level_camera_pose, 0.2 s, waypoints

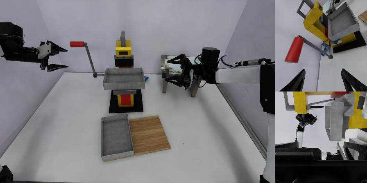R 148 349 540, -100 4 -1, 4 100 -2, 95. L -321 298 556, 79 38 48, 10 70 -70, 70. Camera 589, 1 66 75, 100 -1 0
R537587385400504499504600498095 L420574389579538548510570430070

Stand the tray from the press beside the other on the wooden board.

L432567381570547553529550418070
